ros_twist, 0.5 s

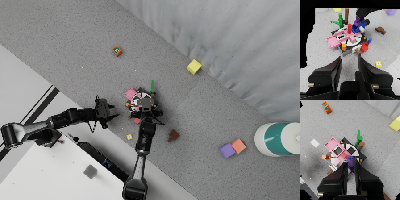R 426 -45 147, 44 37 -82, 67 -74 3, 14. L 309 70 119, 62 -44 -65, -58 -81 0, 39. Camera 274 -165 1503, 13 9 -99, 61 -79 1

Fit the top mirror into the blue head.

right_twist: {linear: {x: 0.000, y: 0.000, z: -0.003}, angular: {x: 0.00, y: 0.00, z: 0.00}}
right_gripper: {position: 0.000}
left_twist: {linear: {x: 0.000, y: 0.000, z: 0.000}, angular: {x: 0.00, y: 0.00, z: 0.00}}
left_gripper: {position: 0.039}
